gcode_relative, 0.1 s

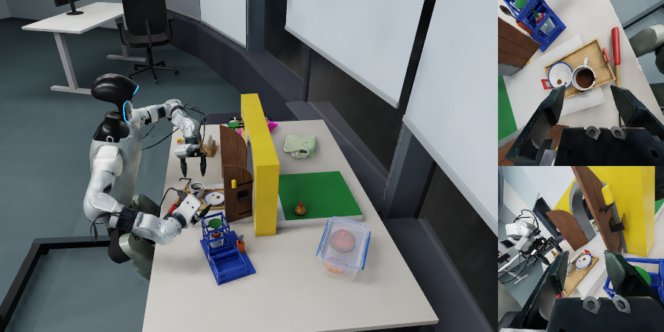R 288 -224 176, 58 81 -1, 69 -51 -51, 49. L 247 -7 123, 2 -55 -84, -91 34 -25, 67. Camera 367 -1108 909, 6 82 -57, 100 -8 0

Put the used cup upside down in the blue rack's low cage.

T1 G91 G1 X-6.6 Y7.0 Z2.8 A3.3 B-1.3 C0.9 S49.7
T2 G91 G1 X-0.4 Y1.3 Z-1.4 A-0.9 B2.5 C2.9 S67.8
